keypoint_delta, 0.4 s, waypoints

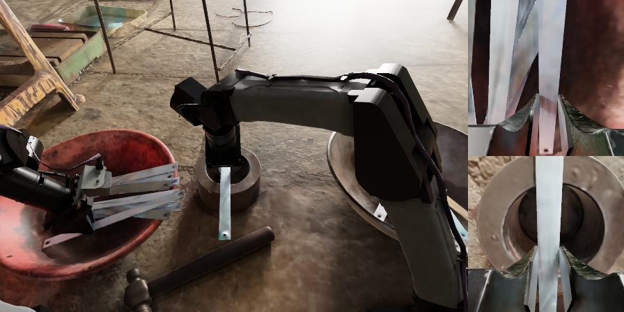R -35 485 432, 0 89 46, 100 -1 1, 23. L -324 510 302, 51 85 12, 25 -1 -97, 21. Camera 576, -2 72 70, 100 3 0

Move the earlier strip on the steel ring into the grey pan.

R506455501523501499477501499 L503466499489505518499505477
